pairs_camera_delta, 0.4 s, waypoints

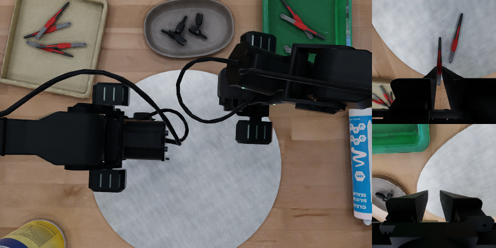R 94 -60 639, -38 -1 92, -5 100 -2, 21. L -135 25 656, 0 3 100, -4 100 -3, 8. Camera 704, -1 -2 -100

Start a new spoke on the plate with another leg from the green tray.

R: position x=+121 y=-59 z=-5 rotation rx=+0.4 ry=+2.3 rz=-3.7 grip=+1 | L: position x=+42 y=+61 z=+17 rotation rx=+0.2 ry=+1.2 rz=+7.1 grip=-8
